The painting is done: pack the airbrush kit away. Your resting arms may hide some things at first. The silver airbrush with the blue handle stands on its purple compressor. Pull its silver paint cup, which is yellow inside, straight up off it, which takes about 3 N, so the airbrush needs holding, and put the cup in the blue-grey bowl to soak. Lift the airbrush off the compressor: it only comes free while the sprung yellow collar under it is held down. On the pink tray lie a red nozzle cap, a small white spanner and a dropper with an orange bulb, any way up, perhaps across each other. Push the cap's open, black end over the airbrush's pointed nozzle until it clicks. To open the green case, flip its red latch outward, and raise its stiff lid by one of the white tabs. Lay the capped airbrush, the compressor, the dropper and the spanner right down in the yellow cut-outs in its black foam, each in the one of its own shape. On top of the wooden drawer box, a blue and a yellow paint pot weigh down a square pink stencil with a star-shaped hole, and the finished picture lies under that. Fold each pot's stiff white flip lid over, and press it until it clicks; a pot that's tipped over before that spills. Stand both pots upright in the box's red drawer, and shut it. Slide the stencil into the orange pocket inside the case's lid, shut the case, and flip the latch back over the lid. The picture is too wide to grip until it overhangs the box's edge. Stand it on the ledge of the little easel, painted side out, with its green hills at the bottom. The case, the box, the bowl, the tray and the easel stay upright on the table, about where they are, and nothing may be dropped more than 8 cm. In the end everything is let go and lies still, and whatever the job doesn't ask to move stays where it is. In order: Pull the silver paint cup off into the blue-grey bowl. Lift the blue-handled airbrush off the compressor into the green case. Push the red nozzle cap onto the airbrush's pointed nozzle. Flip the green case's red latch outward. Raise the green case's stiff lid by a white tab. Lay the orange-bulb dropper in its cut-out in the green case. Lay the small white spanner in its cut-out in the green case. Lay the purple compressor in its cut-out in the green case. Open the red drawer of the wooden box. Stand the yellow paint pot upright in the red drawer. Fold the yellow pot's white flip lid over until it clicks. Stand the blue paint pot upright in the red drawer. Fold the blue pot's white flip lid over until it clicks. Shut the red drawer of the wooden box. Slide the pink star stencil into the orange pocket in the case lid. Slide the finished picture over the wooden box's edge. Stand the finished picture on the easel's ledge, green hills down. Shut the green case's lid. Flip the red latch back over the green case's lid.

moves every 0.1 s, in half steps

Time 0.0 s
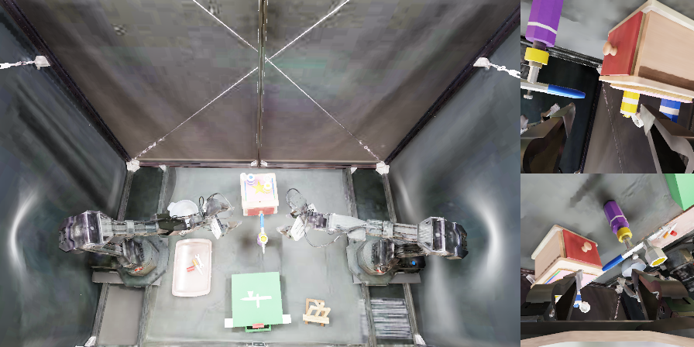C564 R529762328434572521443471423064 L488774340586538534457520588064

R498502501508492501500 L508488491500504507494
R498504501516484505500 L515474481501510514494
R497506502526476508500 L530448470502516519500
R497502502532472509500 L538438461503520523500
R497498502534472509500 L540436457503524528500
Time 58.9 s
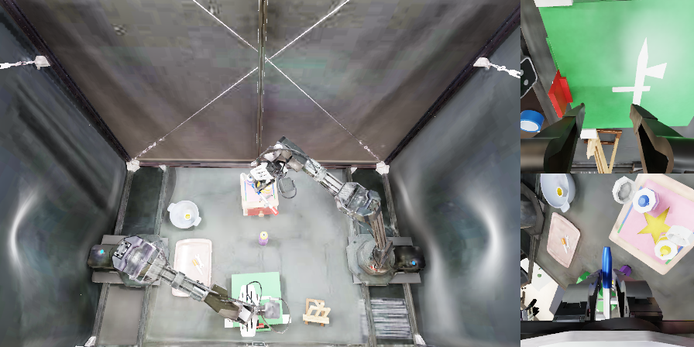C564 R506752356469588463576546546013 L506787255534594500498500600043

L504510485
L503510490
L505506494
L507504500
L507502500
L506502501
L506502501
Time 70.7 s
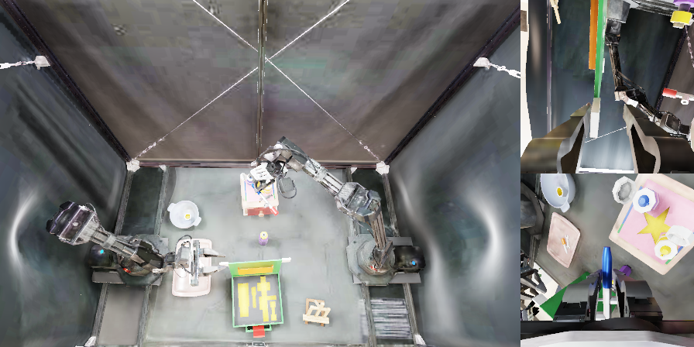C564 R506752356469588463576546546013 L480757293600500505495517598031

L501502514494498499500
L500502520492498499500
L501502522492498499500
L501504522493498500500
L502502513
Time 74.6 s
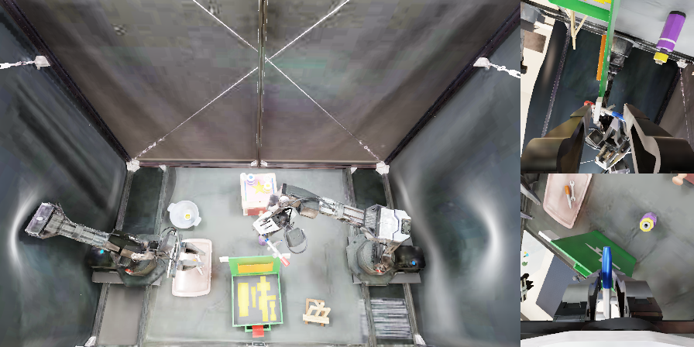C564 R513743308479592466577537552013 L461763295598520493501531595031

R506506438 L487510490500510513500
R505510441504504495490 L488506491501508514500
R506514438505512494490 L487504490502510516500
R505514421508512494490 L483504491503510520500
R504514436506506495490 L488500491502508513500
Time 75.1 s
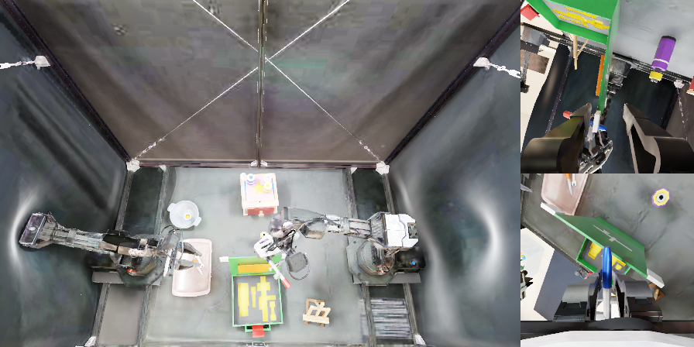C564 R515743292480593470580533551013 L457766295594533489500531595031

R504522442506512495490 L488502491505508516500
R502534443507524492490 L486504491505508524500
R502536436508524494490 L485504494507508525500
R502552436510526490490 L484506495510508530500
R500568447512530489490 L484506495511510532500
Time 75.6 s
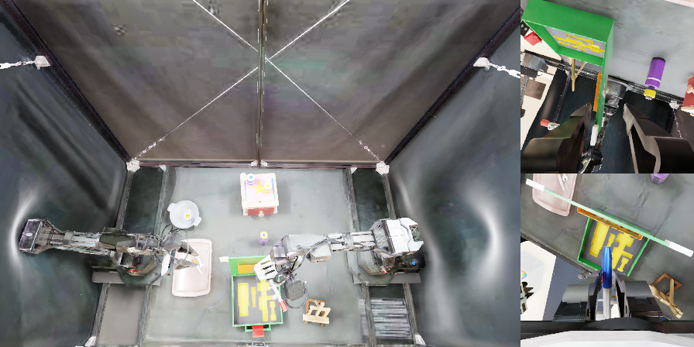C564 R516748280479595479589528537013 L454767295585550487498529596031

R496564465509524488490 L486506495511510527500
R493578478510522487490 L488504494508508527500
R492594489511524484490 L489506496506508528500
R494598489509524483490 L489506496508508527500
R494598495511522482490 L489504496508508527500
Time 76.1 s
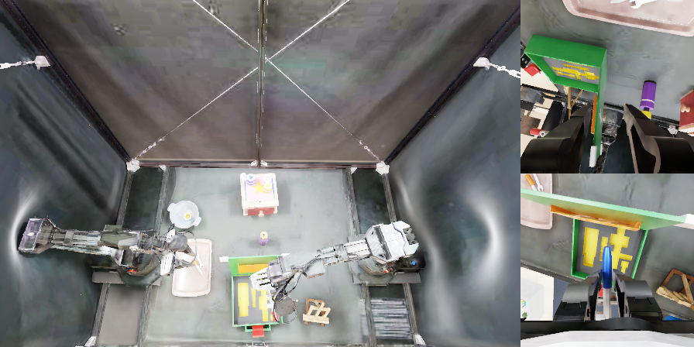C564 R515761276484598488596519521013 L451770295572568486496523597031

R494602502511520482490 L489504496508508527500
R495608506513520480490 L490504493507508530500
R497580502509514486490 L494500492505506519500
R497580502509514488490 L494502492506508518500
R497586502509514488490 L494502492507508520500
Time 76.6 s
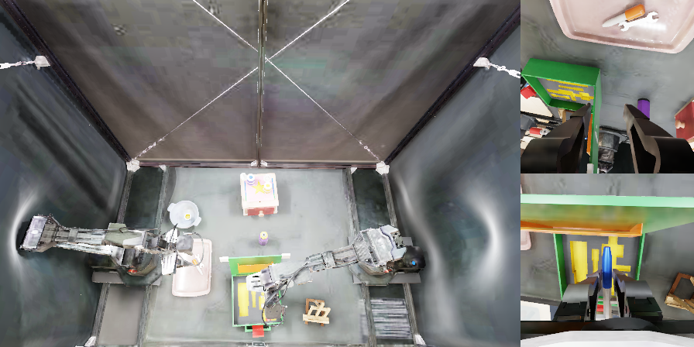C564 R514776277491600496599509508013 L448771296558581488495518598031

R498592504510514487490 L491502492507508522500
R498578504509512488490 L494500492506508518500
R501568502507506492490 L494500492506508518500
R501560502505504494490 L495498494506508518500
R502556499504502495490 L496498491508508517500
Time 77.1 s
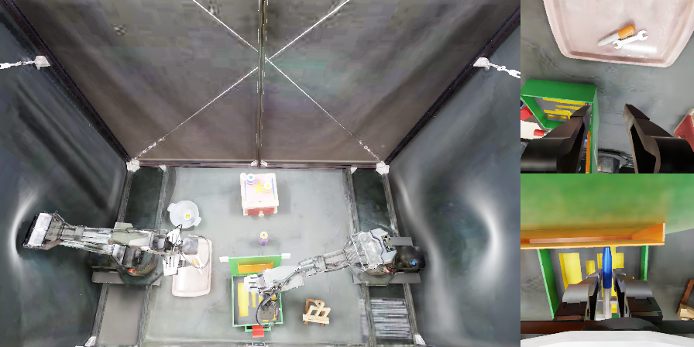C564 R513787277495600500600505502013 L446772296546588490495514599031

R502550499504502495490 L497498492505506514500
R504544499504502495490 L497498492506506511500
R504540499504502495490 L498498494504506509500
R504534499 L500496493504506505500
R504528499 L495498494508508517500
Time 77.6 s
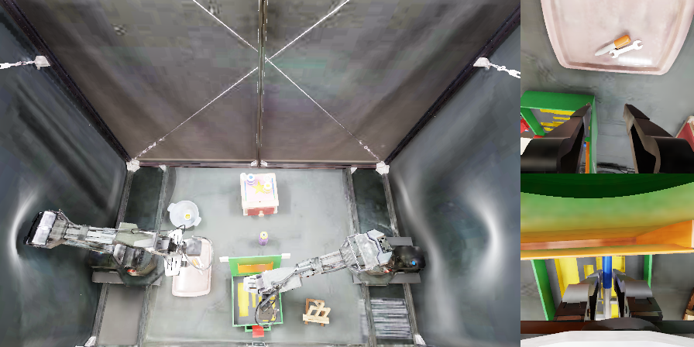C564 R513792277496600501600504500013 L445772296536593492496510599031

R504524499 L491500494513510528500
R504522499 L488502494514510532500
R504520499 L490502493513508528500
R504520499 L496498495509506516500
R504516499 L500496493505506506500
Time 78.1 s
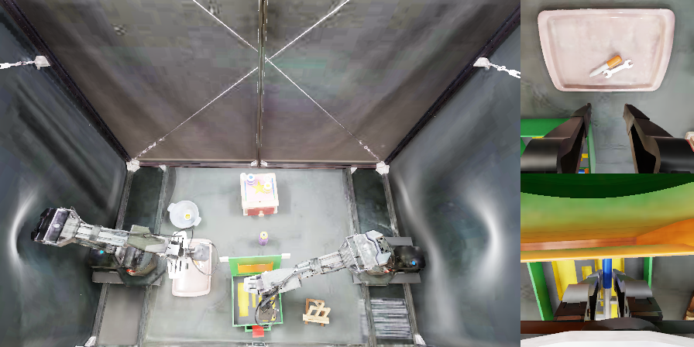C564 R514794277497600501600503500013 L443774296517599498498502600031

R502510499 L501494494
R500504500 L502494493
L502494493
L502494493
L501496494
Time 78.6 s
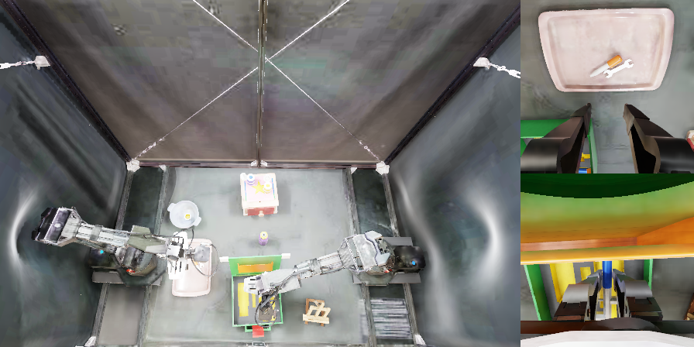C564 R514795277498600502600502500013 L443773296516599498500502600031

hold
hold
hold
hold
R502520496
R500534497499500498490
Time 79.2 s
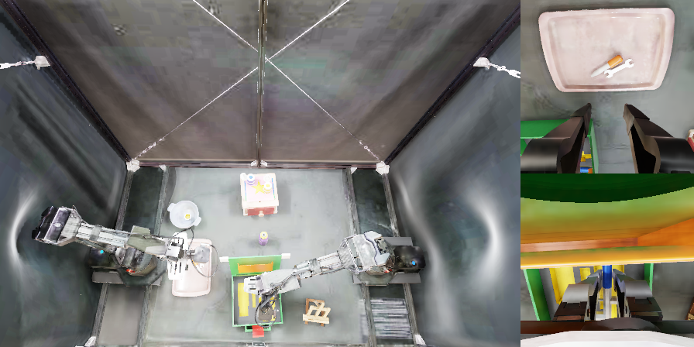C564 R514797277498600502600502500013 L443773295516599499500501600031

R499532496
R502530496
R500526497
R500526497
R500516497
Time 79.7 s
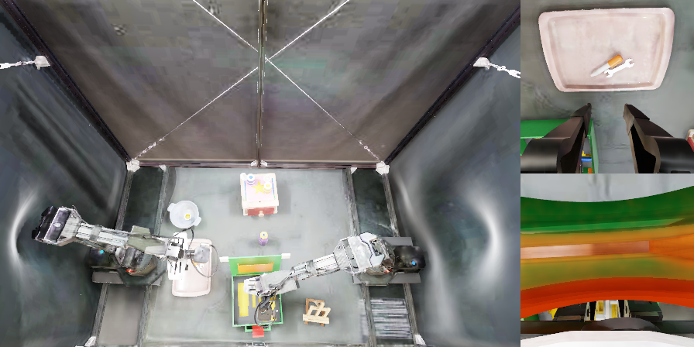C564 R514803277498600502600502500013 L443773295517599499500501600031

R500512497
R503518498
R502522499
R502524499
R503528498
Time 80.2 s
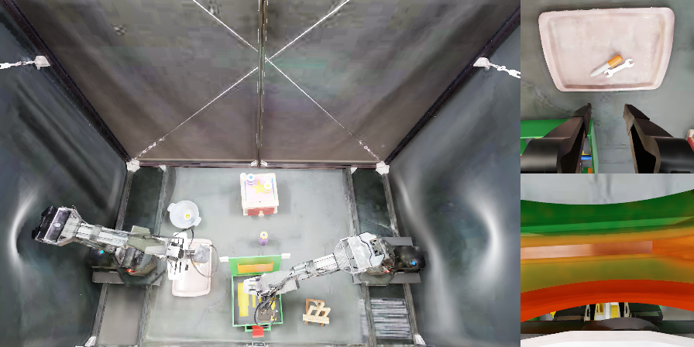C564 R513803277497600501600503500013 L443773295517599499500501600031

R504528499
R503526500
R504524499
R504524499
R504524499
R504524499
R506526501
R506526501
R506526501
R507526500
R505518504
R505512506
R506508511
R507504512
R508508504501498494490
R506506498
